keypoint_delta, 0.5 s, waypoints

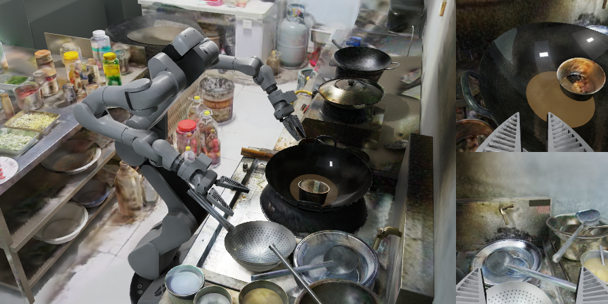R 39 1044 1218, 85 34 -40, -44 2 -90, 119. L 332 1130 1779, 50 66 -56, -70 -7 -71, 32. Base. Camera 1310, 0 56 83, 100 0 0

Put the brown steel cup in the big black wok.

R500500500 L515528644543511541507521573 B500500500
